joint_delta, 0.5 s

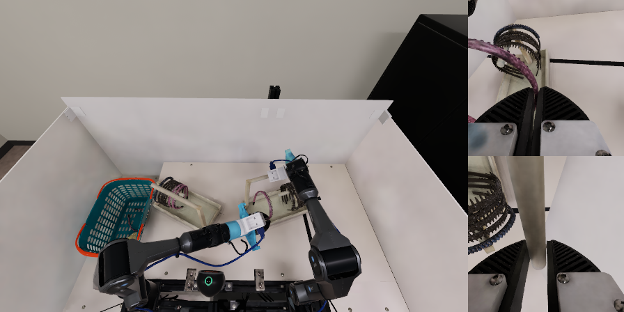R joints 9 91 -85 -24 58 -84, 429 -295 241, 57 -25 -78, 82 28 50, 17. L joints -66 96 -60 21 -2 -5, 223 -166 185, 38 -79 -47, -92 -30 -25, 3. Camera -61 -38 923, 64 0 -77, 1 -100 1

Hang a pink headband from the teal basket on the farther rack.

R500500500500500500483 L569662462617275332497
